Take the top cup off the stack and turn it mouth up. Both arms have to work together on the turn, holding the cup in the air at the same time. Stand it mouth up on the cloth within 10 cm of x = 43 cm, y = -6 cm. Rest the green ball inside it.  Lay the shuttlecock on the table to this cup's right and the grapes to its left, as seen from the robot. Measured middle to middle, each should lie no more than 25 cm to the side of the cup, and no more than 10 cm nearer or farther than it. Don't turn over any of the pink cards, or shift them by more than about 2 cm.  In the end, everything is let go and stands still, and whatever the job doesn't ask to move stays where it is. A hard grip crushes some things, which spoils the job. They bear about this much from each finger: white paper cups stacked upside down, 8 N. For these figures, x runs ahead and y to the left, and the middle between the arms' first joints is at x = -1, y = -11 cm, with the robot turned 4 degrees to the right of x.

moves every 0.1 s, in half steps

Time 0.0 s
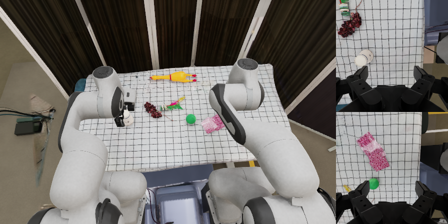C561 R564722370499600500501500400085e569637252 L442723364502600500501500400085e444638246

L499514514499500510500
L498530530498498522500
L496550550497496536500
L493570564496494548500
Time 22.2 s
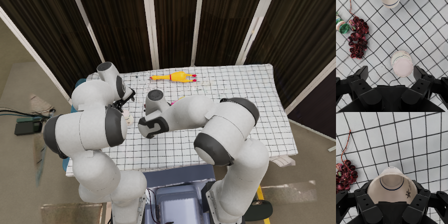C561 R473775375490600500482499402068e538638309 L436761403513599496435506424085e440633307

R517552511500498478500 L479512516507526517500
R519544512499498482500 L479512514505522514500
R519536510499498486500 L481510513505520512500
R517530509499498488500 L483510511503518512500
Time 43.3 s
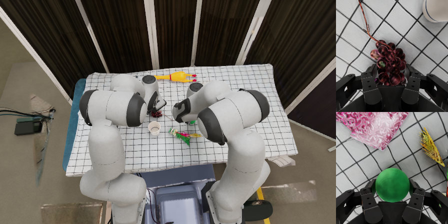C561 R530790395500600500451500413058e546641323 L471793412501600500424500435053e452647334

R496490500 L496476496
R492480497 L494452494500502500490
R490472497 L493424491
R486464495 L489396485498506500490
R485456491 L485376481498506500490
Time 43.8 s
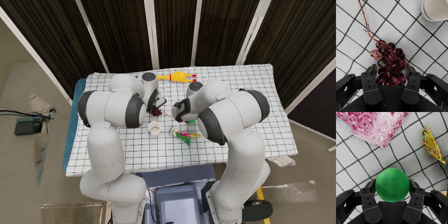C561 R529789396499600501451500413058e546640322 L471787413500600500424500436053e451645331

R487458485 L486390477498506500490
R483436481 L482374470500508498490
R480416476 L479360462498510498490
R468396473 L462350443498512496490
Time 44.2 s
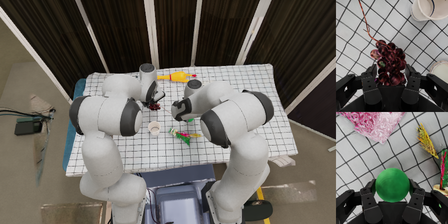C561 R527785396499600500452500412058e548639320 L470774414499600501422499437053e450640323

R460386469 L448342426498512496490
R470410472 L458382428498510494490
R474424470 L453420416498508494490
R478440470 L449452408497508492490
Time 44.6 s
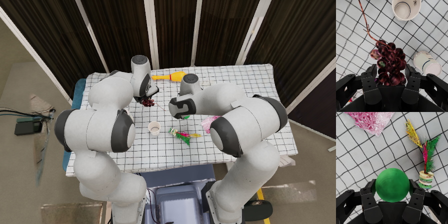C561 R519771395498600501452499412058e554634311 L461754409497600501420498440053e446633307

R476444468498504494490 L442470401497508492490
R480454472498504494490 L451478414497506492490
R472454472500504496490 L449480414499506492490
R464454469 L447480411499506492490
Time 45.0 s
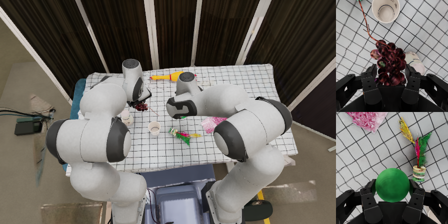C561 R515766393498600500452500412058e555633308 L452753401497600500419497442053e444631298

R457452466500504496490 L439484405499506492490
R467458467498504496490 L451484416499506492490
R463466467498504494490 L449484414501506492490
R459472467498504494490 L447486411501508492490
